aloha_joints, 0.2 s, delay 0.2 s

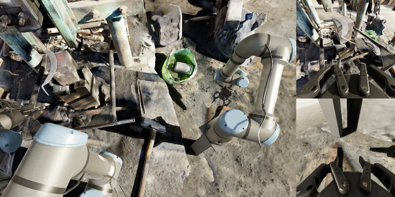R joints -135 -159 -105 -49 107 -161, 199 -637 132, -26 67 -70, 94 33 -3, 71. L joints -45 -96 -119 -59 44 88, 548 449 634, 48 -55 -69, -69 -72 9, 55. Camera -48 129 1520, 37 -21 -91, -49 -87 0
[-0.791, -1.669, -2.079, -1.031, 0.763, 1.528, 0.63, -2.354, -2.776, -1.836, -0.857, 1.872, -2.813, 0.81]

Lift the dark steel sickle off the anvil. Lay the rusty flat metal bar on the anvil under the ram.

[-0.966, -1.813, -1.793, -1.167, 0.688, 1.511, 0.65, -2.526, -3.053, -1.490, -1.178, 1.743, -3.055, 1.00]
